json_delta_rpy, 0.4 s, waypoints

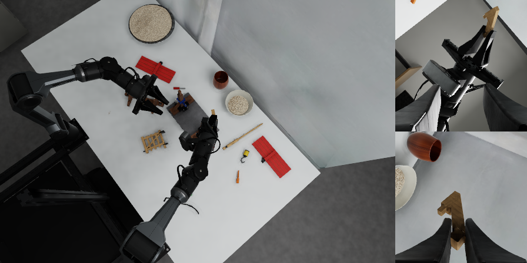R 476 -104 263, 80 50 -34, 13 42 90, 13. L 361 45 291, 31 -93 -21, 76 11 64, 39. Camera 259 -277 1132, 16 20 -97, 77 -64 0

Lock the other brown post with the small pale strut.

{"right": {"position": {"x": -59.2, "y": 49.6, "z": 21.7}, "rotation": {"roll": -24.1, "pitch": -10.7, "yaw": 13.2}, "grip": 0.00}, "left": {"position": {"x": 0.1, "y": 0.2, "z": -0.2}}}
